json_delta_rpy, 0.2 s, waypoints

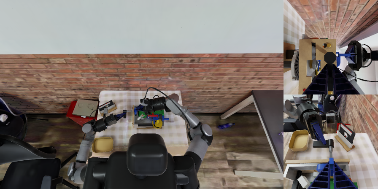R 409 32 292, 1 88 -48, 100 0 2, 8. L 389 126 237, 50 -87 0, 1 0 100, 10. Camera 25 -4 1296, 45 0 -89, -1 -100 0

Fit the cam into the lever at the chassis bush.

{"right": {"position": {"x": -0.1, "y": -0.1, "z": -4.1}, "rotation": {"roll": -0.1, "pitch": 0.1, "yaw": -0.1}, "grip": 0.00}, "left": {"position": {"x": -0.1, "y": -0.1, "z": 0.0}, "rotation": {"roll": 0.0, "pitch": 0.0, "yaw": 0.1}, "grip": 0.00}}
